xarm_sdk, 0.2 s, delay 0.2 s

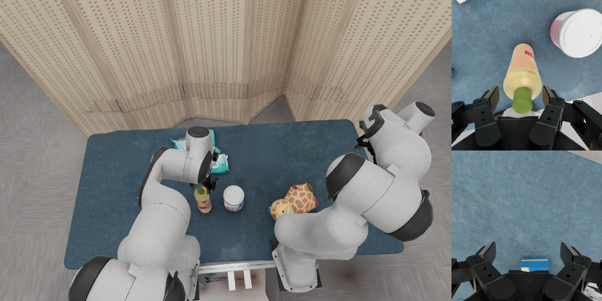R 314 -574 234, 0 17 -99, -95 -32 -5, 85. L 250 119 223, -19 8 -98, -40 -92 0, 58. Camera -153 38 1222, 49 -3 -87, -9 -100 -2
right.set_servo_cartesian([313.8, -574.5, 234.1, -176.9, 9.3, -71.1])
right.set_gripper_position(850)
left.set_servo_cartesian([250.0, 119.0, 222.7, -179.9, 11.7, -23.6])
left.set_gripper_position(582)

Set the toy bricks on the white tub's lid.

left.set_servo_cartesian([250.9, 133.0, 266.6, -179.9, 12.1, -22.1])
left.set_gripper_position(580)
